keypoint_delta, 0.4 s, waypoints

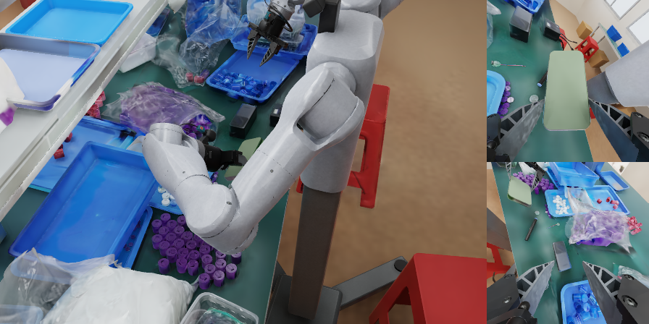R 39 784 1309, -46 82 -33, -78 -19 60, 46. L -16 893 929, 65 64 40, 76 -54 -38, 74. Camera 1024, 0 68 73, 100 0 0

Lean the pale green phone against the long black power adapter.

R461451416549520530537522488 L496488548486457544568444490
